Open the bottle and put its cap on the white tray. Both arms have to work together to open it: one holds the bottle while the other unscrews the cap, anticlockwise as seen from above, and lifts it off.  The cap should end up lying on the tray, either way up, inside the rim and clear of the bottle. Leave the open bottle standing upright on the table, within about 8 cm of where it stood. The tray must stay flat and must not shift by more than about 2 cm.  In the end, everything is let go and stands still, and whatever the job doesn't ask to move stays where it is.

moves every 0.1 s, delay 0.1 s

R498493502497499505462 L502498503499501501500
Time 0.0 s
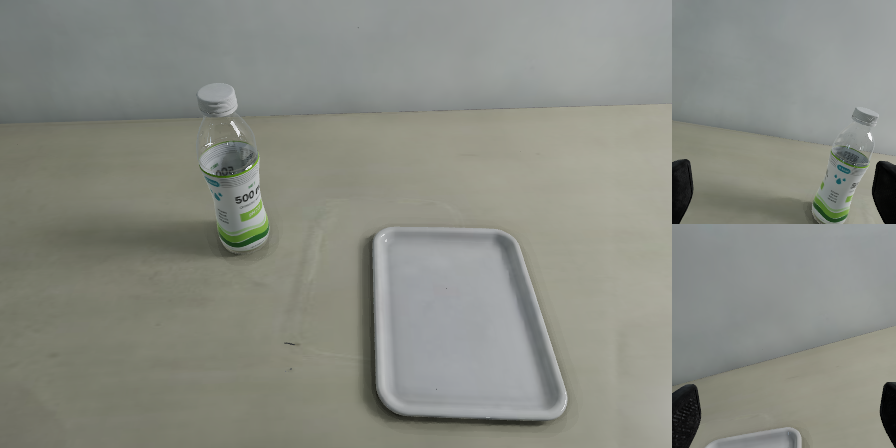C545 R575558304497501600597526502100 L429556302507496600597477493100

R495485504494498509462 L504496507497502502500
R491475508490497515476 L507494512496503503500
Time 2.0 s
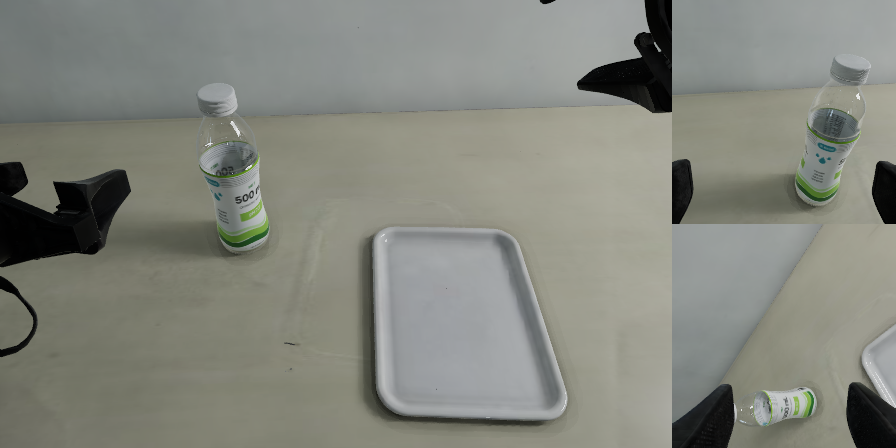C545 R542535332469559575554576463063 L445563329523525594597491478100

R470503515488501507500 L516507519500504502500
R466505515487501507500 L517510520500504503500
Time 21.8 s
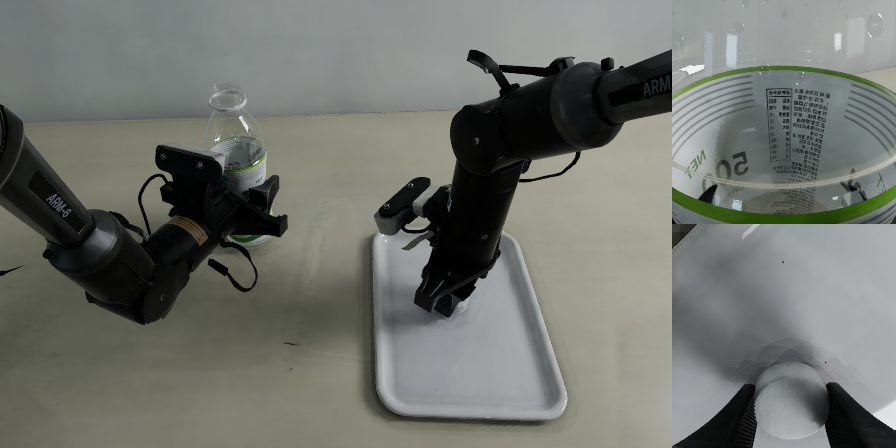C545 R537613330502600498564500577038 L476597370537513592593500463056

R500509500
R500509500
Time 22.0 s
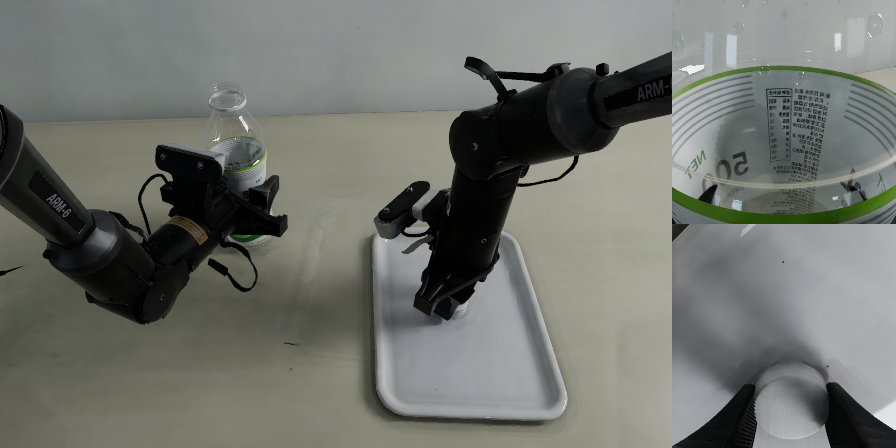C545 R537615330502600498564500576038 L476597370537513592593500463056

R500509500
R500500500
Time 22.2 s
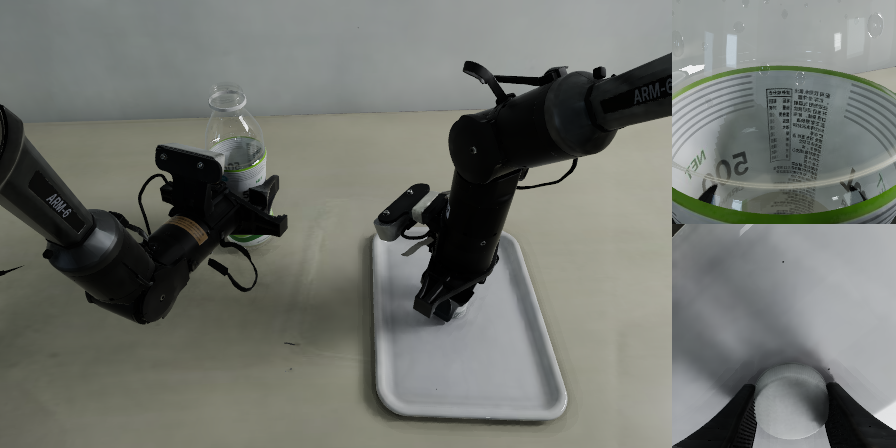C545 R537615330502600498564500576038 L476597370537513592593500463056

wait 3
R500501500500500500521 L500500500500500500540
R500501500500500500521 L500500500500500500540
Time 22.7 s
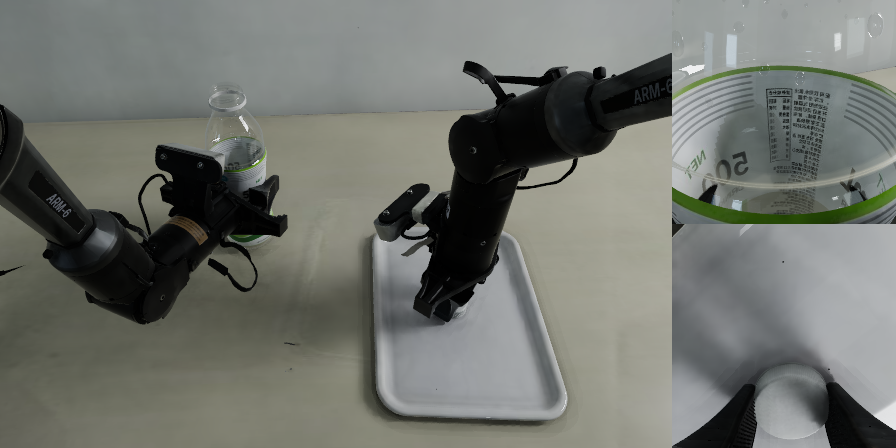C545 R537615330502600498564500576040 L476597370537514592593500463062

R500501500500500500518 L500498500501500500538
L503487501504501498517
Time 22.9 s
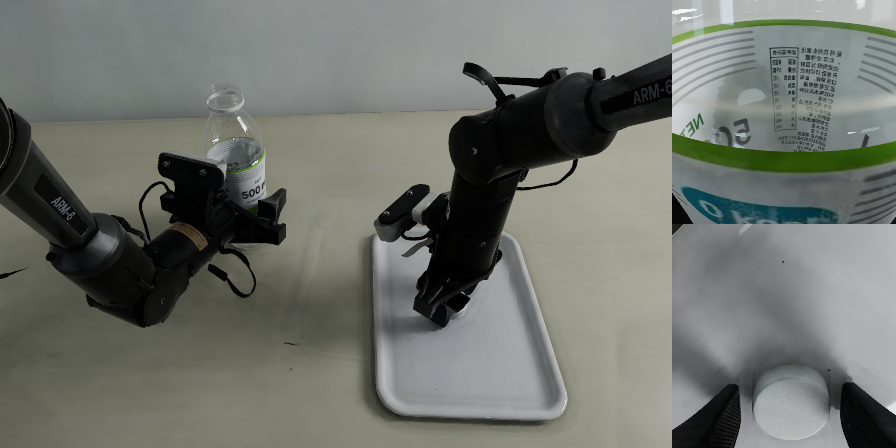C545 R537616330502600498564500576057 L475601370536519592593501464089

L504483501505501497500
L503484501505501497500
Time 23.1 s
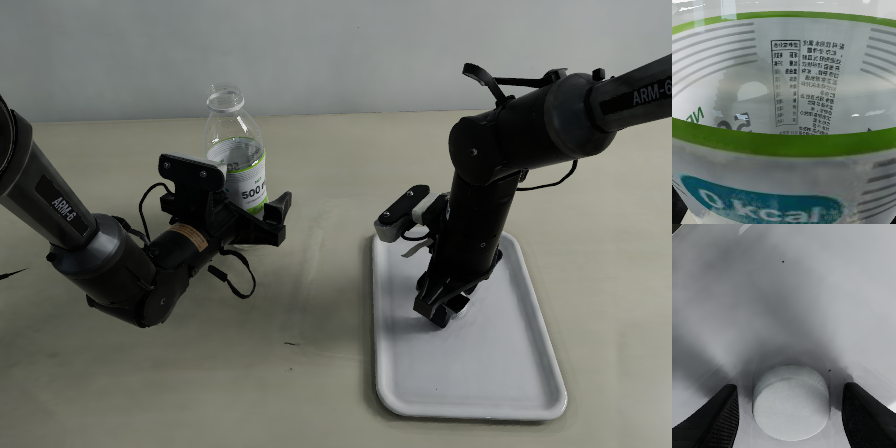C545 R537616330502600498564500576058 L475602370536519592593501464099

L503486501504501498500
L503490501503501499500
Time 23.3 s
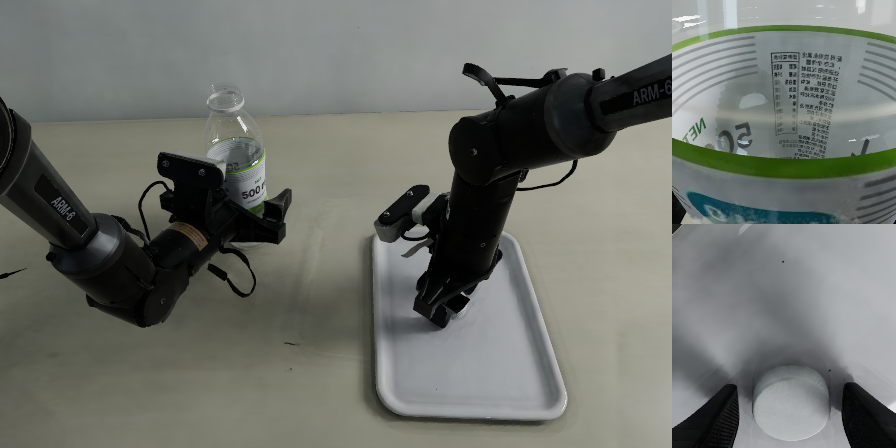C545 R537616330502600498564500576058 L475600370536517592593501464099

R500491500 L498493491500501500500
R500481500 L494494481
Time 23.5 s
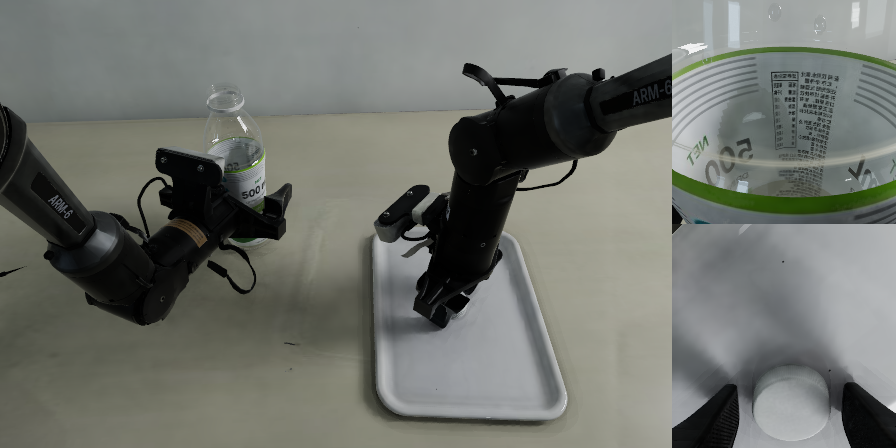C545 R537616330502600498564500576058 L475598370536515592593501464099

R502469497504500502500 L489491471497500501500
R503461495508500504500 L488489469496500502500
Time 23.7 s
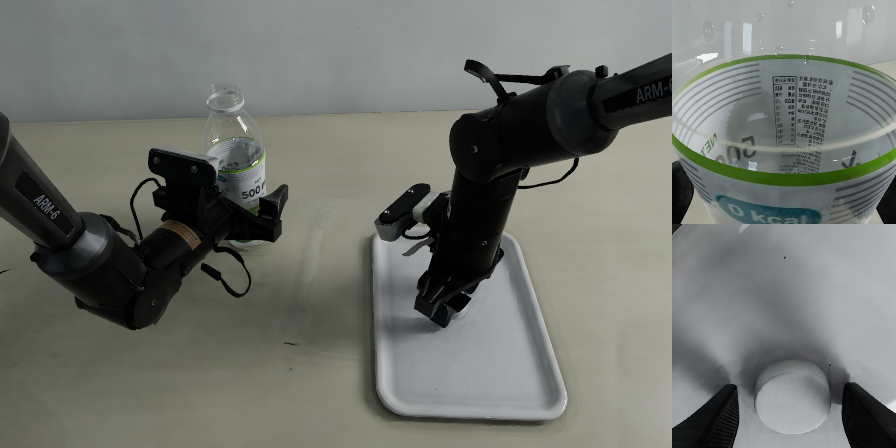C545 R537612330502600499564500576058 L473596366536516592593501464099

R504463493509500505500 L490489471496500502500
R503476494506500503500 L494494481496501501500
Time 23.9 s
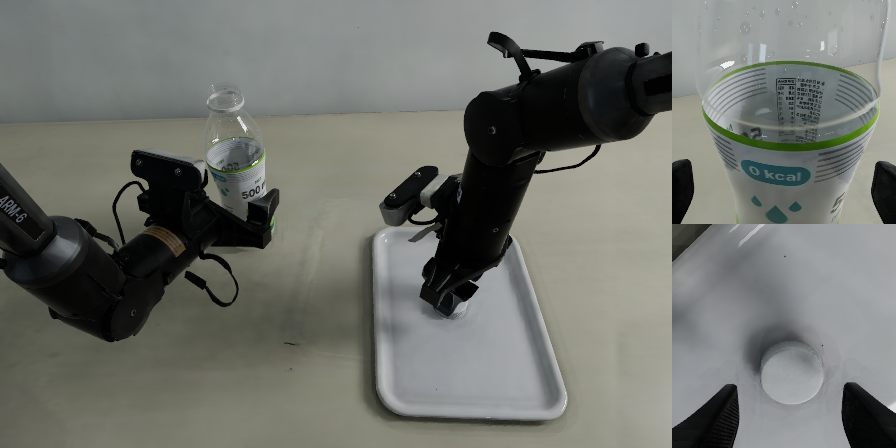C545 R538607329500600503564498576058 L471593362536517592593501464099

R506473488508500504500 L493490479494500502500
R509465482512500506500 L491482474492500503500
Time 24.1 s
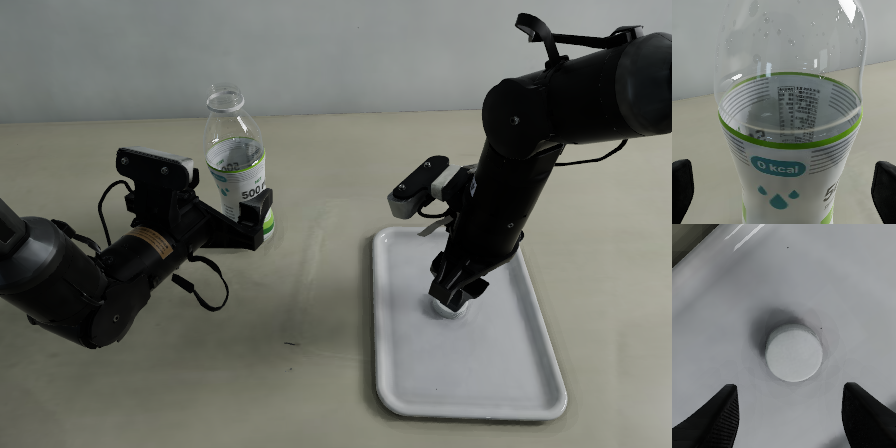C545 R538603327498600506565497576058 L470591359536517592593501464099

R508471486510500505500 L493488479493500503500
R504483495506500503500 L497498488495501502500
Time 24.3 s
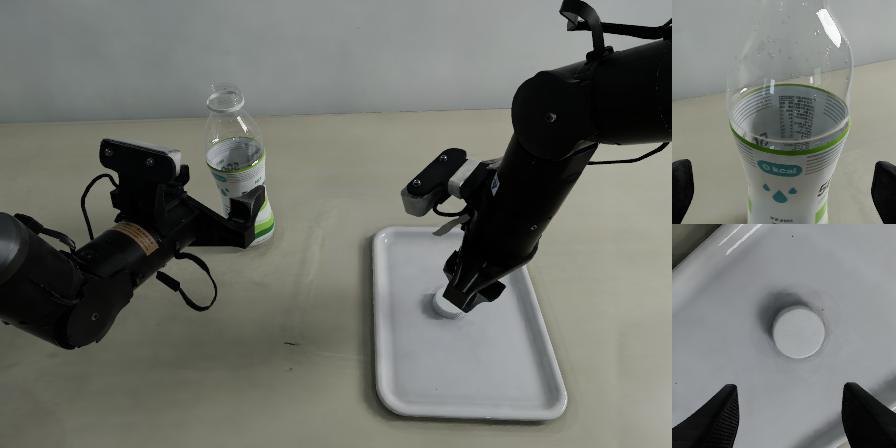C545 R540598324495599512565494576058 L468586355535520591593500464099

R501493501503500501500 L499506494496501501500
R500497502 L500507496497500501500
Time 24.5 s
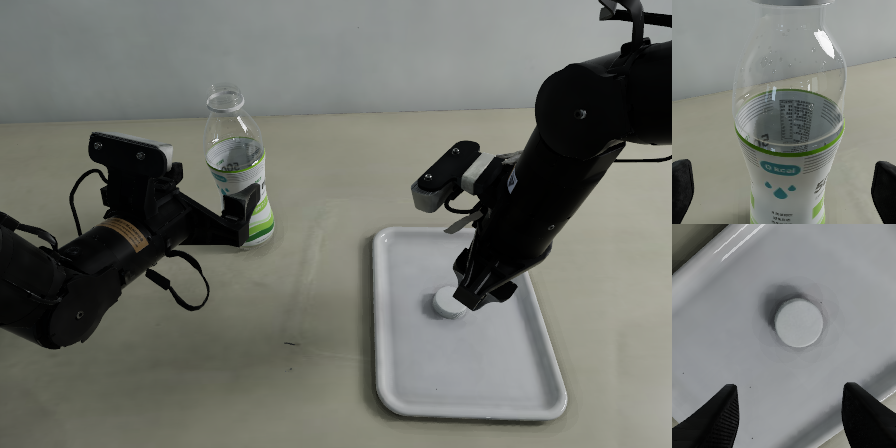C545 R540596323494599514565493576058 L468585354535521591593500464099

R500497502 L501506497
R500497502 L501506497
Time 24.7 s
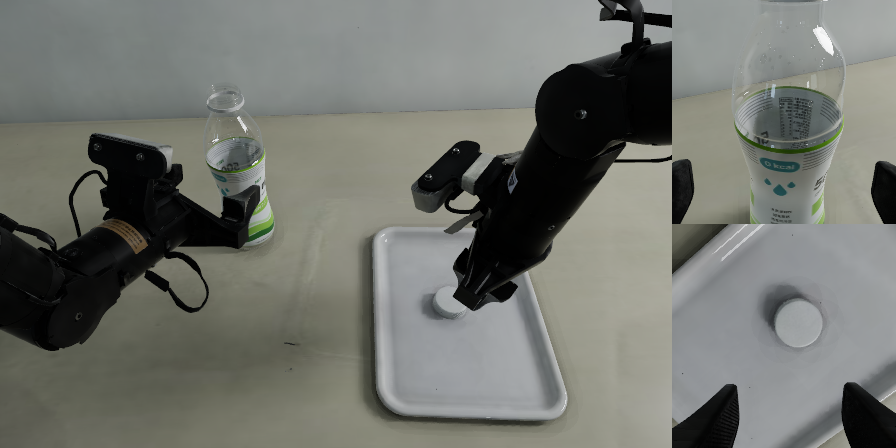C545 R540596323494599514565493576058 L468585354535522591593500464099

R500497501 L501505498
R500498501 L501504498
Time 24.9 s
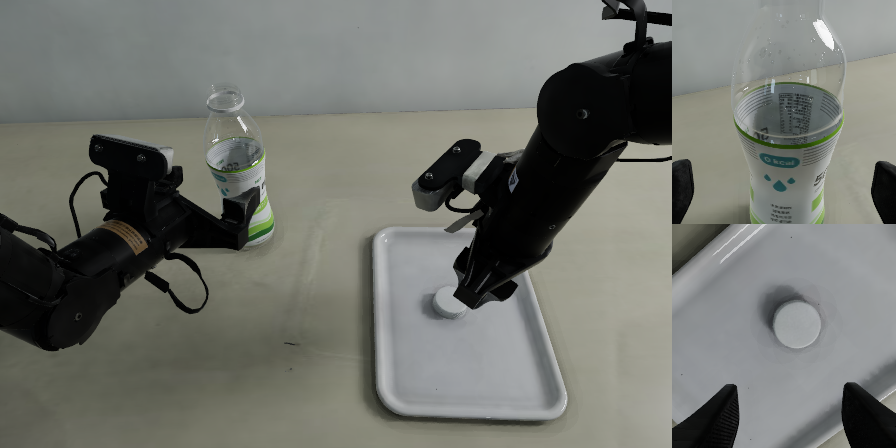C545 R540596323494599515565493576058 L468586353535523591593501464099

L500502499
hold
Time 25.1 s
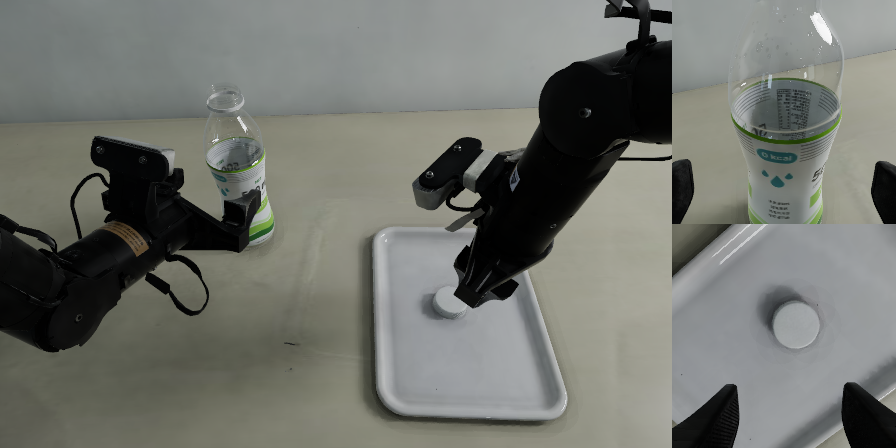C545 R540595324493599516565492576058 L468587353535524590593500463099

hold
hold
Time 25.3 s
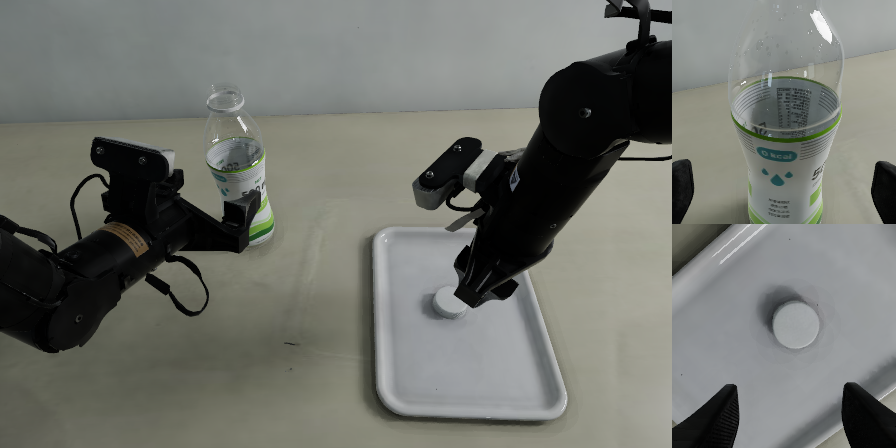C545 R540595324493599516565492576058 L468587353535524591593500464099

hold
hold
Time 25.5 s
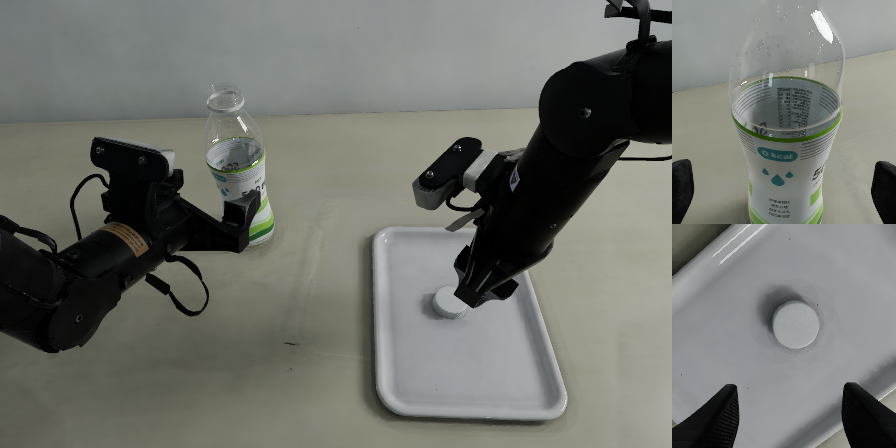C545 R540595324493599516565492576058 L468587353535524591593500464099

hold
hold
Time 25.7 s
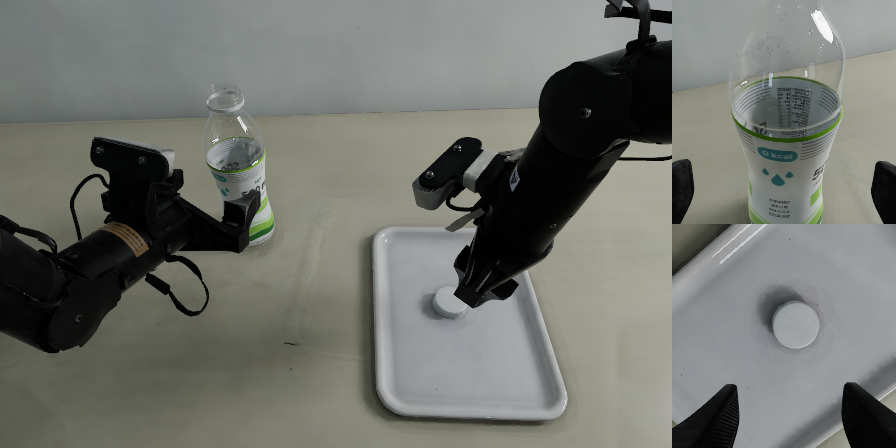C545 R540595324493599516565492576058 L468587353535524591593500464099

hold
hold
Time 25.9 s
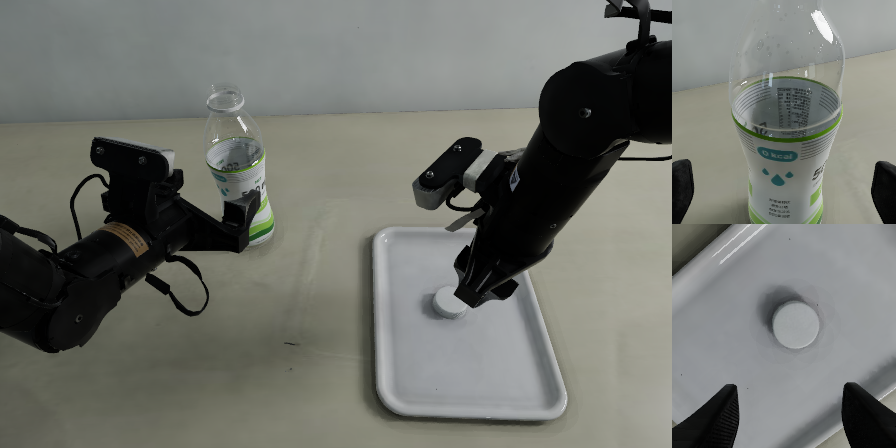C545 R540595324493599516565492576058 L468587353535524591593500464099

hold
hold
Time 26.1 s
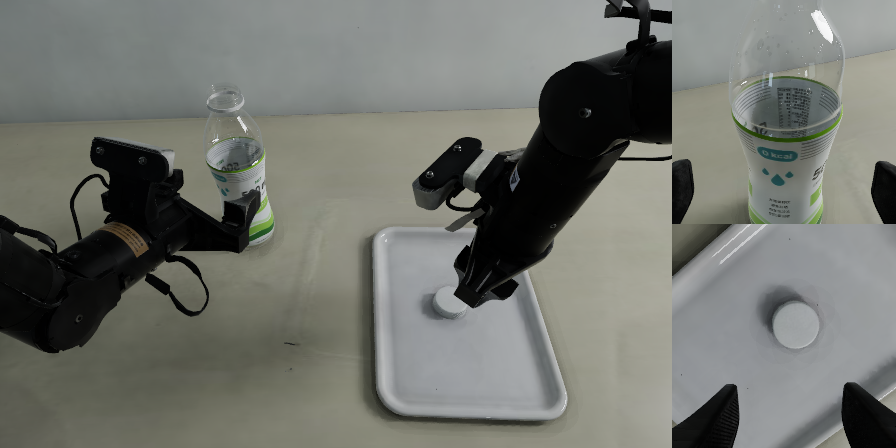C545 R540595324493599516565492576058 L468587353535524591593500464099

hold
hold
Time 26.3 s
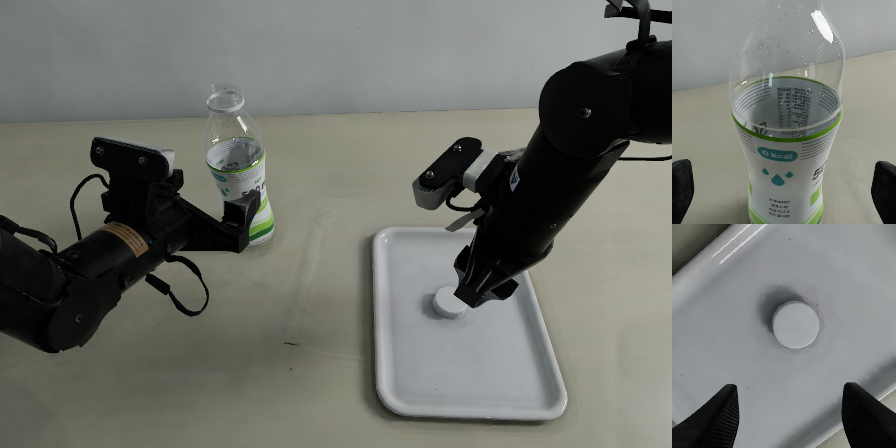C545 R540595324493599516565492576058 L468587353535524591593500464099

done
